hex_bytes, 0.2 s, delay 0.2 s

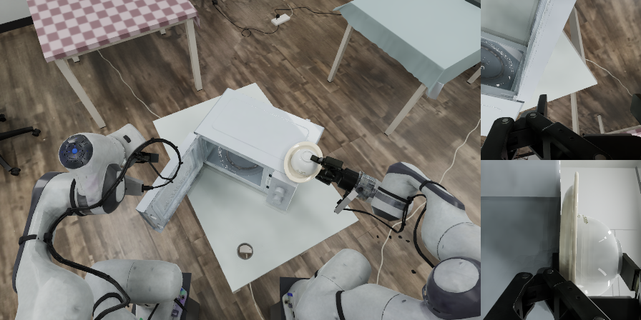R 264 887 506, -88 0 48, 0 -100 0, 65. L -307 784 463, 4 88 48, -100 0 7, 88. Camera 1177, 1 86 50, 100 -2 0

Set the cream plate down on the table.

7FF7EC79580080080023180080080080080080000C
